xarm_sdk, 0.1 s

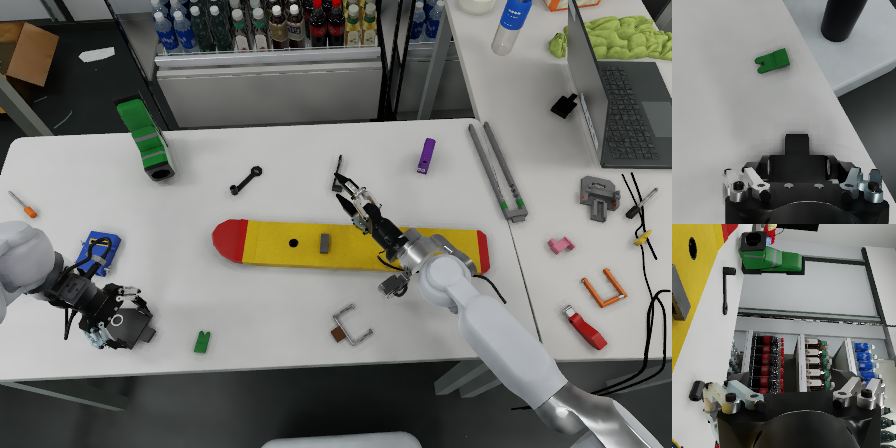R 664 21 124, 77 64 4, -9 4 100, 90. L 410 423 20, -12 -23 -97, -91 42 1, 76. Camera 168 37 896, 47 -1 -88, -3 -100 0
right.set_servo_cartesian([664.5, 21.0, 123.8, 87.7, 4.9, 129.6])
right.set_gripper_position(850)
left.set_servo_cartesian([409.8, 423.2, 20.1, 179.4, -15.0, -114.7])
left.set_gripper_position(719)

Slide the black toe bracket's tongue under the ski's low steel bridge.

right.set_servo_cartesian([664.6, 20.9, 124.1, 87.6, 4.8, 129.6])
left.set_servo_cartesian([419.2, 412.0, 49.2, 180.1, -14.1, -113.7])
left.set_gripper_position(577)
